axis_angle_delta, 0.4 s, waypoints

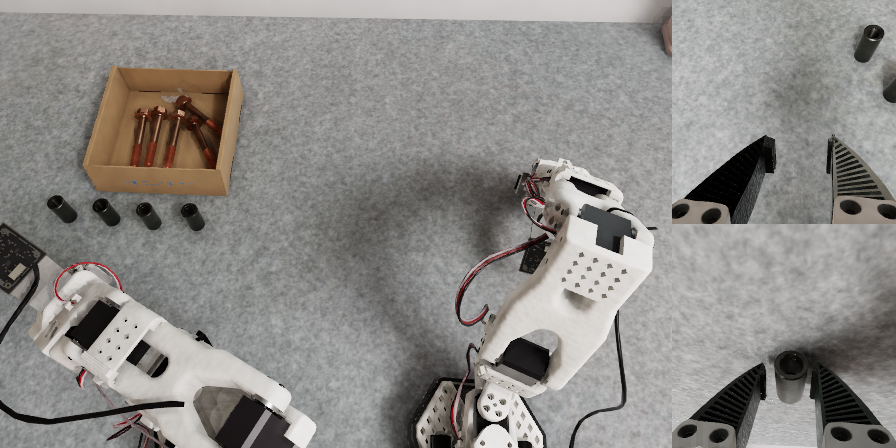R 253 -218 14, 47 -20 -86, 32 95 -5, 28. L 100 263 82, 36 61 -71, 86 -52 0, 30. Camera -64 5 566, 44 2 -90, 1 -100 -2

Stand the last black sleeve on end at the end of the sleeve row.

right position: 0.2 0.2 0.1; rotation: -0.50 -0.61 0.62 0.6; gripper: 0.7
